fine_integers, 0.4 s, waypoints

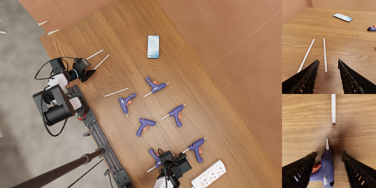R 273 -238 18, 23 9 -97, -6 -99 -10, 62. L 158 430 66, 82 13 -55, 17 -99 3, 45. Camera 218 -18 999, 11 17 -98, 85 -52 1
27293,-23778,1754,-30240,1088,-3428,6155,15827,43014,6626,-27070,-2508,-14544,4460

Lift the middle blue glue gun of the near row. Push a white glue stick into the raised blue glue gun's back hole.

28255,-24135,3141,-30499,1066,-3246,6230,15621,43283,6579,-27062,-2586,-14411,4360
